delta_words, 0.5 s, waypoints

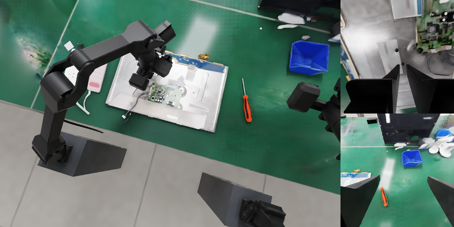R 380 495 163, 22 66 72, 95 1 -30, 85. L -80 751 325, -2 100 -2, -41 -2 -91, 12. Camera 781, 0 98 22, 100 0 0

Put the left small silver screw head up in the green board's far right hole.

L down 4 tipaway 0 close 8
